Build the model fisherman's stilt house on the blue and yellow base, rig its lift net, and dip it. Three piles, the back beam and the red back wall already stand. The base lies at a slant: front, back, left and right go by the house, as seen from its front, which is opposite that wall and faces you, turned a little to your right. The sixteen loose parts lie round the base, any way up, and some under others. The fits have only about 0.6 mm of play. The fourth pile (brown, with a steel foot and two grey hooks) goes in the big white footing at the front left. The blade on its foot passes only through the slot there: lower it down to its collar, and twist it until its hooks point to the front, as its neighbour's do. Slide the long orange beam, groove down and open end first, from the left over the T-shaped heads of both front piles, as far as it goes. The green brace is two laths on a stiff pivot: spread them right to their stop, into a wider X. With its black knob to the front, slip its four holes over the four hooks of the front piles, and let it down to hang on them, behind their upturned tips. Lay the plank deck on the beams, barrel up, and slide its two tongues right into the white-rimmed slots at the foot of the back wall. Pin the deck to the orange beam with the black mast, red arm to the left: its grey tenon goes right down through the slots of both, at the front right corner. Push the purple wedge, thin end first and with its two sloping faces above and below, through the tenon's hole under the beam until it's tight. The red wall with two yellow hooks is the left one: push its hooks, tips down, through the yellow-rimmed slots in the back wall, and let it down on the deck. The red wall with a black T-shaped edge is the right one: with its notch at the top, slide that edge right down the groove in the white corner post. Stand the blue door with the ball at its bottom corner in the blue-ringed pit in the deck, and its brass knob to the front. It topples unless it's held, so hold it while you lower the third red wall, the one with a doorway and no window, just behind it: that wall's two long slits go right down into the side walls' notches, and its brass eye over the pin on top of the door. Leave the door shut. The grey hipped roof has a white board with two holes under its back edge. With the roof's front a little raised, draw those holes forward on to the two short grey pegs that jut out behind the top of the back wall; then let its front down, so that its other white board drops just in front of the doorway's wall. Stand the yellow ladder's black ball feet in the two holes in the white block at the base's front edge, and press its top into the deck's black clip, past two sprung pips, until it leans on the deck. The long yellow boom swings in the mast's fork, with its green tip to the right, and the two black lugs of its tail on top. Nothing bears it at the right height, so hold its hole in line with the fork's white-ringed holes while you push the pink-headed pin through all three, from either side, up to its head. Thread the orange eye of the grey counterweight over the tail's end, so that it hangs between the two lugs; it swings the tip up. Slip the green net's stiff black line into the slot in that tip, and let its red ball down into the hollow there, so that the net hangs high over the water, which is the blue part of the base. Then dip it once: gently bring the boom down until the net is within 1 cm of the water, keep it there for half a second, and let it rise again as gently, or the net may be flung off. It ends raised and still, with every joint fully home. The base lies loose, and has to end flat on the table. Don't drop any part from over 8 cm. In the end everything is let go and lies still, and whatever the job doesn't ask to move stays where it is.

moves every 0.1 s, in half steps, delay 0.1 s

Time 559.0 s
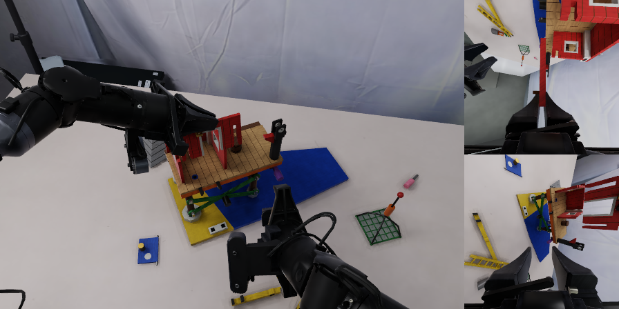C552 R514637316483570569494429570037 L492611351584549525467509594006

R444556491466524526500 L476528524512494508496
R436550494468526528500 L489526510509498505496
R431546497468526528500 L499520504
R423544501470528527500 L504508501
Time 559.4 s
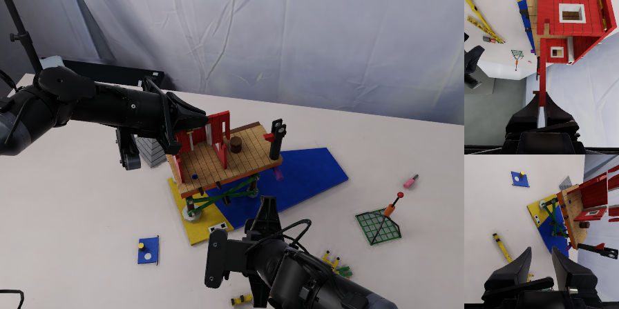C552 R506646314482580558512444582037 L488614354581551529465503594006

R417540504470528529500 L506504501
R412536507472528529500 L504506501
R408534509474526529500 L504506501
R426524508481520521500 L504504501
